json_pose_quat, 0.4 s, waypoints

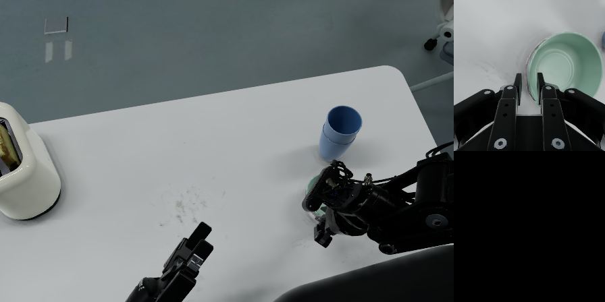R 331 -203 79, 34 4 -94, 66 -72 21, 21. L 274 48 310, 54 -73 42, 57 -5 -82, 87. Camera 87 60 914, 46 -10 -88, -21 -98 0
{"right": {"position": [0.331, -0.203, 0.079], "rotation": [0.048, 0.912, 0.373, 0.165], "gripper": 0.021}, "left": {"position": [0.274, 0.048, 0.310], "rotation": [0.434, -0.052, 0.535, -0.723], "gripper": 0.087}}

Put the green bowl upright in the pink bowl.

{"right": {"position": [0.327, -0.256, 0.153], "rotation": [0.031, 0.915, 0.379, 0.133], "gripper": 0.022}, "left": {"position": [0.274, 0.048, 0.311]}}
